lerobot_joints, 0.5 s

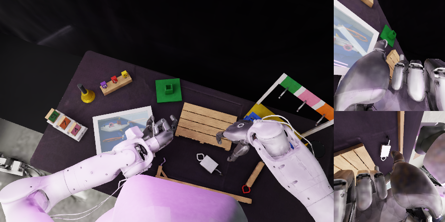R joints 83 -49 1 90 -113 38 24, 409 -138 113, -35 -3 -94, -77 -57 30, 62, tips -60 -58 199, -56 -132 199, -27 -77 97, -7 -80 91, 11 -88 81. L joints 24 -47 41 116 127 10 15, 453 129 143, 93 26 -26, 29 -95 10, 61, tips -56 60 196, -55 131 197, -27 77 97, -6 80 92, 12 87 83. Camera 179 28 1032, 32 10 -94, 28 -96 0
{"right_j1.pos": 83.1, "right_j2.pos": -49.4, "right_j3.pos": 0.6, "right_j4.pos": 90.5, "right_j5.pos": -113.4, "right_j6.pos": 37.5, "right_j7.pos": 23.6, "right_grip.pos": 66, "right_thumb_x.pos": -59.5, "right_thumb_y.pos": -57.7, "right_thumb_z.pos": 198.7, "right_index_x.pos": -55.9, "right_index_y.pos": -131.7, "right_index_z.pos": 199.0, "right_middle_x.pos": -27.1, "right_middle_y.pos": -77.3, "right_middle_z.pos": 96.5, "right_ring_x.pos": -6.6, "right_ring_y.pos": -80.0, "right_ring_z.pos": 91.1, "right_little_x.pos": 11.0, "right_little_y.pos": -88.0, "right_little_z.pos": 80.9, "left_j1.pos": 23.6, "left_j2.pos": -46.8, "left_j3.pos": 41.3, "left_j4.pos": 116.4, "left_j5.pos": 126.5, "left_j6.pos": 10.1, "left_j7.pos": 14.8, "left_grip.pos": 63, "left_thumb_x.pos": -56.3, "left_thumb_y.pos": 59.6, "left_thumb_z.pos": 196.4, "left_index_x.pos": -54.9, "left_index_y.pos": 131.2, "left_index_z.pos": 197.0, "left_middle_x.pos": -27.3, "left_middle_y.pos": 77.1, "left_middle_z.pos": 97.1, "left_ring_x.pos": -6.4, "left_ring_y.pos": 80.2, "left_ring_z.pos": 92.2, "left_little_x.pos": 12.0, "left_little_y.pos": 87.3, "left_little_z.pos": 83.1}

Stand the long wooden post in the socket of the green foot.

{"right_j1.pos": 83.1, "right_j2.pos": -49.4, "right_j3.pos": 0.6, "right_j4.pos": 90.5, "right_j5.pos": -113.4, "right_j6.pos": 37.5, "right_j7.pos": 23.6, "right_grip.pos": 69, "right_thumb_x.pos": -59.3, "right_thumb_y.pos": -58.2, "right_thumb_z.pos": 198.7, "right_index_x.pos": -55.6, "right_index_y.pos": -131.1, "right_index_z.pos": 199.0, "right_middle_x.pos": -27.1, "right_middle_y.pos": -77.3, "right_middle_z.pos": 96.5, "right_ring_x.pos": -6.6, "right_ring_y.pos": -80.0, "right_ring_z.pos": 91.1, "right_little_x.pos": 11.0, "right_little_y.pos": -88.0, "right_little_z.pos": 80.9, "left_j1.pos": 43.3, "left_j2.pos": -52.8, "left_j3.pos": 17.1, "left_j4.pos": 113.5, "left_j5.pos": 125.0, "left_j6.pos": -1.6, "left_j7.pos": 8.9, "left_grip.pos": 66, "left_thumb_x.pos": -56.3, "left_thumb_y.pos": 59.8, "left_thumb_z.pos": 196.4, "left_index_x.pos": -54.8, "left_index_y.pos": 131.0, "left_index_z.pos": 197.0, "left_middle_x.pos": -27.3, "left_middle_y.pos": 77.1, "left_middle_z.pos": 97.1, "left_ring_x.pos": -6.4, "left_ring_y.pos": 80.2, "left_ring_z.pos": 92.2, "left_little_x.pos": 12.0, "left_little_y.pos": 87.3, "left_little_z.pos": 83.1}
